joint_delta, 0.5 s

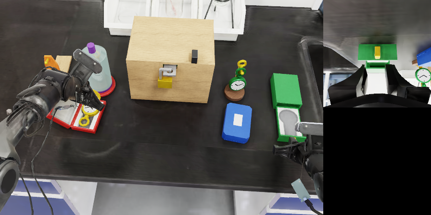R joints -9 108 -45 -19 -18 14, 446 -357 62, 79 -4 -61, 5 100 0, 25. L joints -8 123 -96 7 34 20, 551 241 99, 56 -1 -83, 46 84 30, 0. Camera 17 -17 816, 56 4 -82, 7 -100 0

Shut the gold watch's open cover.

R500500500500500500499 L516529440400493395500
